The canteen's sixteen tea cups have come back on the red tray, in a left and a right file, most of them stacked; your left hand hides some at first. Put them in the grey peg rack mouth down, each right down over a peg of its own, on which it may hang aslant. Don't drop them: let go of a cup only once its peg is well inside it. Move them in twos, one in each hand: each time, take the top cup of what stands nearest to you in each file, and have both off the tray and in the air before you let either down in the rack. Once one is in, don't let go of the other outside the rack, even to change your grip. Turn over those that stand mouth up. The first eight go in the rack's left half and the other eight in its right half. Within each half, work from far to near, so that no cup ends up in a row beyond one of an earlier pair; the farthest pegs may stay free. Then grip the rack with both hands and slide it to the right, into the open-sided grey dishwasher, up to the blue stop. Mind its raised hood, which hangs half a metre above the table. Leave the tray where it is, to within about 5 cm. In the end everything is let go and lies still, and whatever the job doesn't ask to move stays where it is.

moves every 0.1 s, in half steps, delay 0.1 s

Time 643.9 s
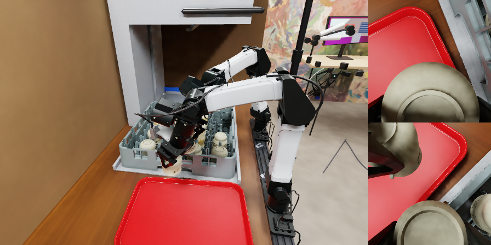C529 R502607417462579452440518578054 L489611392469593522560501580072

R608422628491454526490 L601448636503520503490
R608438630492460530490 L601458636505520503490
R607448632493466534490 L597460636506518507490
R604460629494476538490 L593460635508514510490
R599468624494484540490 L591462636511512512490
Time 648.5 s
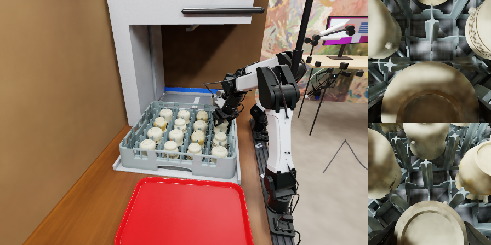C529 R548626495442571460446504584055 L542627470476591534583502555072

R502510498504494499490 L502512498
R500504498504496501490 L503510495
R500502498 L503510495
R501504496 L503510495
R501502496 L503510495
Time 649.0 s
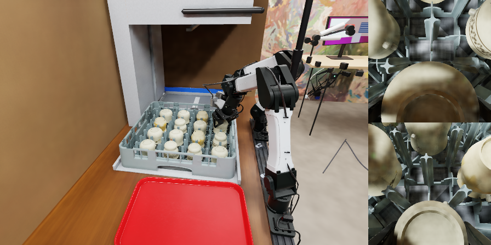C529 R547627495443572459445504584055 L542627470476591534583502556072

R501502496 L503510495
R501502496 L503510495
R502502498 L503508495
L503506495
R503502497 L503506495
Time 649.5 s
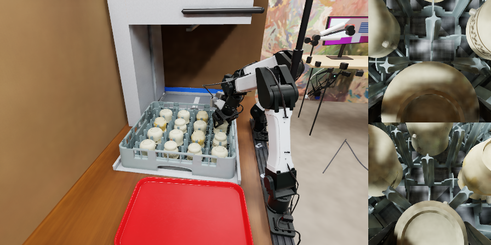C529 R547627495444572459444503583055 L542628470476591533582501557072

R503502497 L501506496
R503504497 L501506496
R503504497 L501506496
R503504497 L501506496
R503504497 L501506496
R503504497 L501504496
R502504498 L501504496
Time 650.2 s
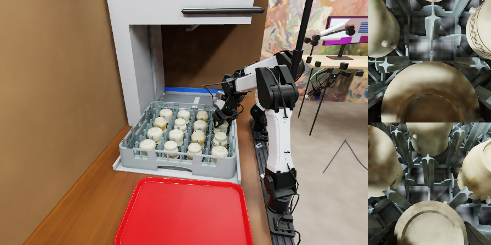C529 R547627495443572460444503583055 L542628470476591533582502557072

L500504498
hold
hold
hold
hold
R500500500500500500514 L500500500500500500514
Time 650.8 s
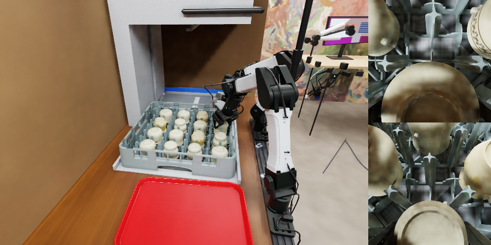C529 R548627494444572459444503583055 L542629470476591532582502557072

R500500500500500500512 L500500498500500500513
R500500500500500500511 L500500500500500500512
hold
hold
hold
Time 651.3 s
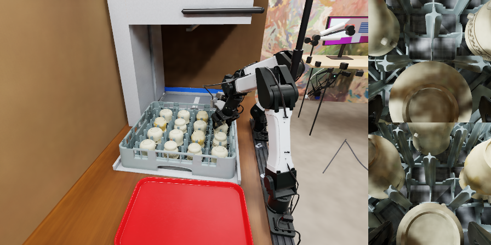C529 R548627494444572459444503583066 L542629470476591532582502557085

R500486500501504504500 L500486500502502502500
R498474500502508510500 L500474500507502503500
R498452500504514518500 L500450500511502504500
R498438498503520524500 L500426500517504504500
R500426500500524529500 L500398502524504507500
R500422498497526531500 L500384502528504508500
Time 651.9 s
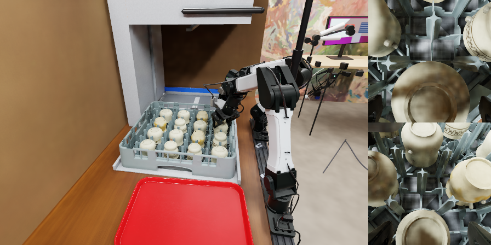C529 R547617495430565470451487586066 L542624470475590537583500556085

R504428499488532521500 L501394496526508509500
R506432499482536512500 L502408491524510507500
R509440502473544498500 L505424485522514507500
R510438508469552490500 L506436478520516506500
R515444513465560481500 L508448472517520502500
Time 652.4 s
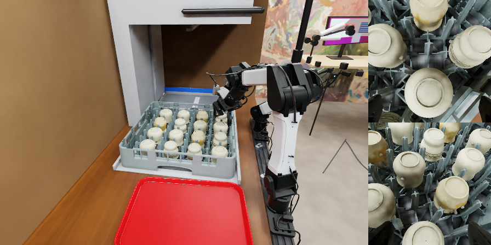C529 R548604494420557482472490595066 L543610469472582549585498552085

R519454514462566474500 L510454471517524502500
R520462518459572470500 L509460467515526501500
R524466524458580466500 L506468464515526501500
R526474527458586466500 L508474461515528501500
R526478533459592464500 L510478461515530503500
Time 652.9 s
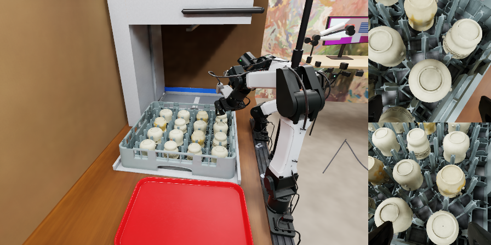C529 R551597493427568494508517598066 L544607463478578558591496540085

R527486537462598465500 L511482459513530503500
R525488542466602466500 L513486458513532503500
R526490545475606469500 L513490458515532503500
R525490550481608469500 L514492460515532503500
R526494552492608473500 L516494460515532505500
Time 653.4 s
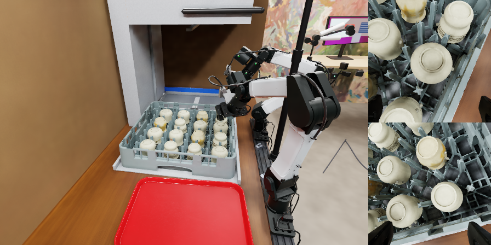C529 R556598494448585507559530575066 L545609454486575565597496525085

R524496554501608475500 L518496459517532504500
R524498554510606479500 L518498459518532506500
R520498555519604484500 L518500461518532506500
R520500553526598486500 L519500463516532507500
R517500551533594491500 L519500463518530506500
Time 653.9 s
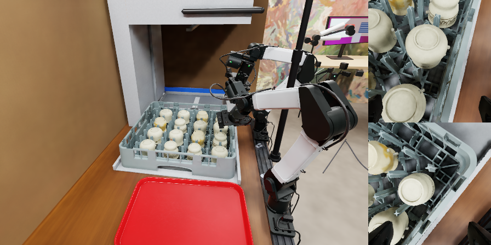C529 R562603499481594527595510530066 L547613445494570571599499510085

R515504548538584494500 L517498466518528508500
R512508545540574495500 L518498468518528508500
R513518540538562496500 L518498471518526506500
R514530536534550495500 L517498474518524506500
R513540530528534496500 L517496476518522506500
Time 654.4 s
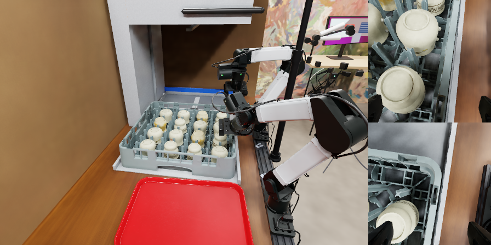C529 R564609504505589545599499489066 L549617439500565576600503498085

R506546525520520500500 L516494478518520506500
R502540520516510501500 L515490482515518505500
R504528518514504499500 L512490487513516505500
R502512518514502499500 L509486494513512503500
R499500516514500497500 L508484498511508502500
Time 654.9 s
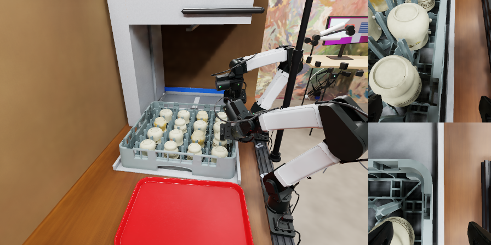C529 R566618505510588547598500481066 L550619435504562578599506491085

R499494516512500497500 L506482501508506500500
R499494516512500497500 L506482501508506500500
R499494515512500497500 L506482501508506500500
R499494515512500497500 L506482501508506500500
R499496513510500498500 L504484499508504500500
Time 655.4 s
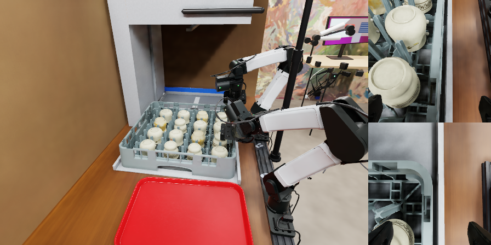C529 R566617506510586549598500480066 L551618435505560580599507489085

R500496508508500500500 L502490500
R501498506
hold
hold
hold
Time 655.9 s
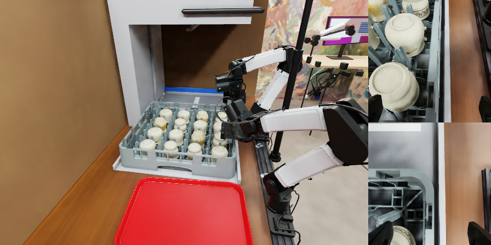C529 R566617507510584553598500481066 L551617435506558581599507488085

hold
R500506498498500500466 L498506500498500498460
R498510498498500500466 L498512498496500499460
R494524499498500500484 L496526499491502498469
R494534499 L494542499487504497487
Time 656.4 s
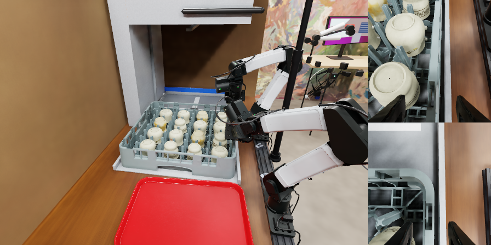C529 R565618507509584553598502481033 L551617435506559581599507488039

R498542498 L496552501483506496494
R500544500 L498552500485508497500
R502540500 L500546500487508497500
R504536499 L500540500487508497500
R504528499 L502534500489506496500
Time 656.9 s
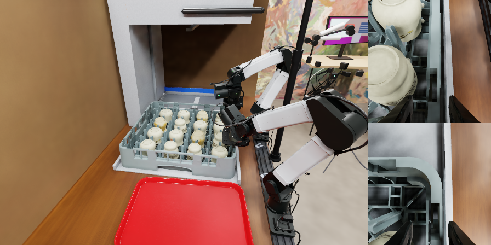C529 R564627507509584553598502481033 L550627435511566574599503484033

R502524500 L502528500491504498500
R502518500 L500518502494504499500
R502512500 L500516502
R502506500 L500512502
R500504500 L500508502
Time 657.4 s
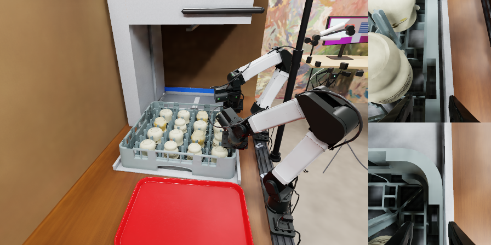C529 R565630507509584553598501481033 L551630435512568572598502481033

L500508500
L500508500
L500508500
L500506500
L500504500
